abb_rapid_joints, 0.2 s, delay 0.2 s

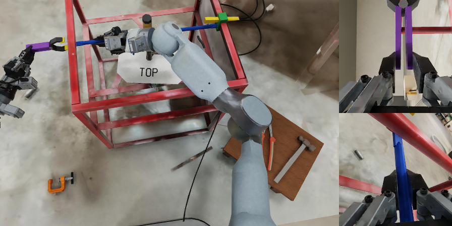R joints 18 73 -44 52 21 11 -41, 733 134 563, 36 85 -39, 70 3 71, 13. L joints -44 -24 106 -79 -3 -17 -30, 712 352 575, 89 -46 -1, -1 0 -100, 20. Camera 170 -26 1297, 32 -9 -94, -14 -99 5
T_ROB_R: MoveAbsJ [17.6,73.3,-44.2,51.7,21.2,11.4,-41.4], vmax, fine, tool0;
T_ROB_R: g_MoveTo 13.1;
T_ROB_L: MoveAbsJ [-43.7,-23.9,106.4,-78.8,-3.1,-17.1,-30.2], vmax, fine, tool0;
T_ROB_L: g_MoveTo 19.9;

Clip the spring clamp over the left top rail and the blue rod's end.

T_ROB_R: g_MoveTo 0.0;
T_ROB_L: MoveAbsJ [-43.7,-24.3,106.2,-80.1,-3.4,-15.6,-30.0], vmax, fine, tool0;
T_ROB_L: g_MoveTo 0.0;
